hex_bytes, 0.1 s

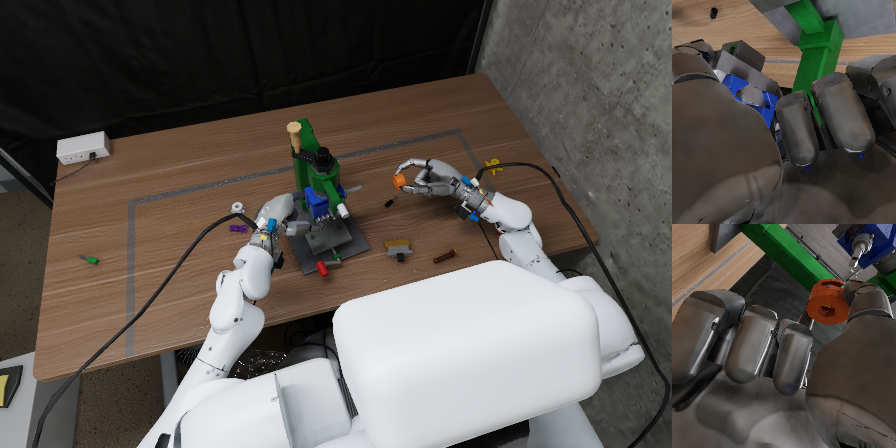R 160 820 647, -94 12 -31, 29 -12 -95, 33, tips -64 -142 233, -61 -187 234, -30 -144 134, -9 -147 131, 10 -154 122. L -51 840 561, 60 75 27, -44 3 90, 56, tips -67 136 225, -68 208 227, -30 153 127, -9 155 124, 10 161 115. Camera 993, 0 84 54, 100 0 0

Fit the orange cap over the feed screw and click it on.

7DE7E88D97A17B17AAFFF800800800800800800800800800800800800800800800800800800800800800DCF800800800800800800800800800800800800800800800
